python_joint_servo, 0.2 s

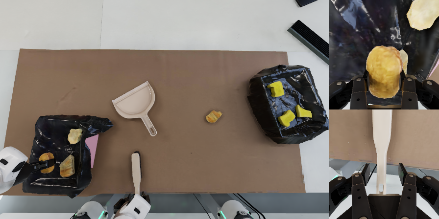R joints 29 7 41 -123 -7 128 70, 182 118 101, 1 0 -100, 12 -99 0, 56. L joints -4 -40 10 -154 8 116 -8, 336 476 164, 0 2 -100, 22 -97 -2, 42. Camera 474 6 761, 14 -2 -99, 0 -100 2
right.servo_j([0.505, 0.118, 0.724, -2.144, -0.125, 2.236, 1.219])
right.gripper.move(0.056)
left.servo_j([-0.077, -0.695, 0.183, -2.683, 0.145, 2.027, -0.142])
left.gripper.move(0.042)

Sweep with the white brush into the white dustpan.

right.servo_j([0.510, 0.140, 0.726, -2.112, -0.126, 2.213, 1.238])
left.servo_j([-0.004, -0.764, 0.273, -2.765, 0.203, 2.036, -0.037])
left.gripper.move(0.002)
